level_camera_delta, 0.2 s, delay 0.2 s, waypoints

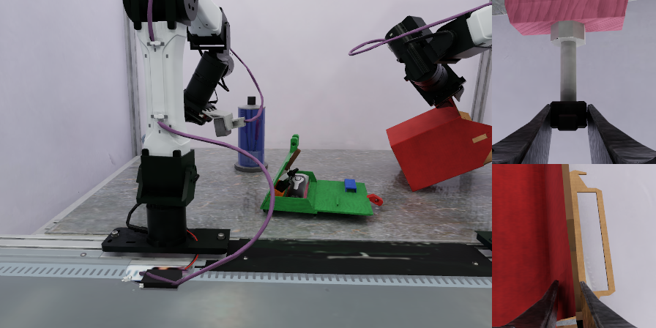R 462 78 844, 61 24 75, 66 -68 -32, 12. L -187 140 862, -48 87 13, -26 0 -97, 22. Camera 300, 0 26 96, 100 0 0

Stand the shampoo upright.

R501506502500491528488 L500500500501500500478
